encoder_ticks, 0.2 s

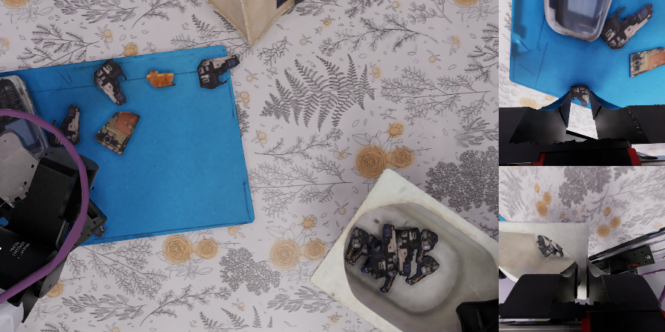R joints 6 41 45 -70 2 43, 134 -271 130, 41 1 -91, -55 -79 -26, 12. L joints -23 86 46 -41 -16 -58, 234 225 19, 24 19 -95, 60 -80 0, 36. Camera 307 1 849, -1 -1 -100, 0 -100 1
2119,2516,2559,1252,2069,2543,12,1788,3031,2567,1587,1870,1385,36

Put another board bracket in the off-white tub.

2120,2516,2561,1253,2069,2545,0,1797,3004,2569,1585,1863,1372,0
